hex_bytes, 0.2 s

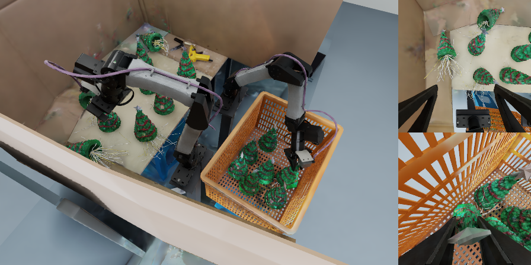R 447 1041 469, 10 77 -63, -98 -3 -18, 33. L -308 667 524, -39 90 21, 45 -1 89, 90. Camera 968, 0 85 53, 100 0 0

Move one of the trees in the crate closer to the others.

81380D8597B6809861FFF800800800800800800000
